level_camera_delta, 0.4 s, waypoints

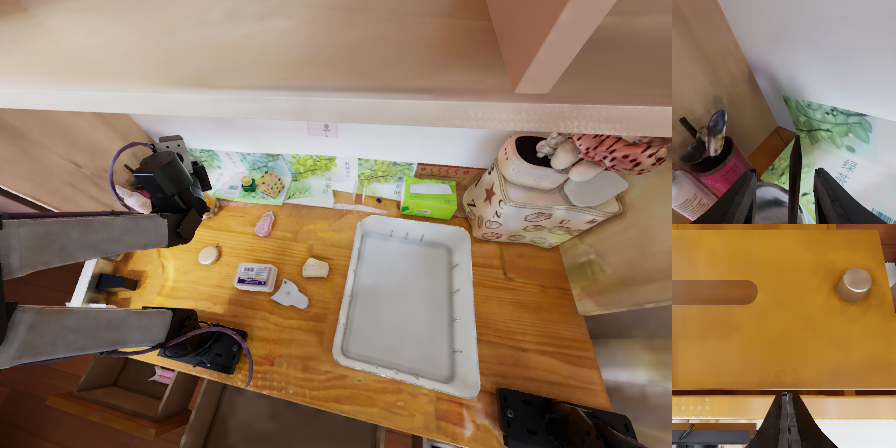R 150 579 -343, 13 70 70, -98 0 19, 0. L -429 380 394, -56 20 80, 81 31 49, 29. Camera 744, -8 87 48, 100 9 0

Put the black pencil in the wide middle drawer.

R500500500 L496499516500502501495
